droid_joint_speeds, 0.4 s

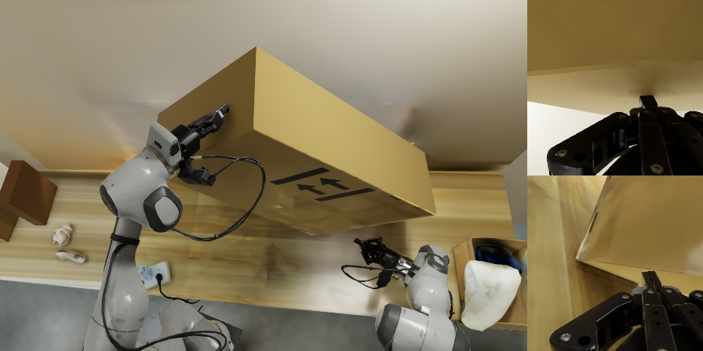R joints 10 25 -15 -132 99 99 -22, 540 -112 145, 27 95 -19, 68 -5 73, 0. L joints -16 -38 15 -105 -22 145 -11, 487 330 881, 94 -31 -16, 13 74 -66, 0. Camera 22 -5 1626, 40 21 -89, 37 -93 -6

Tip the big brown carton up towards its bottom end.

[-0.02, -0.15, -0.04, -0.17, -0.07, 0.00, -0.15, 0.99, 0.00, 0.03, -0.02, 0.04, 0.00, -0.01, -0.01, 1.00]
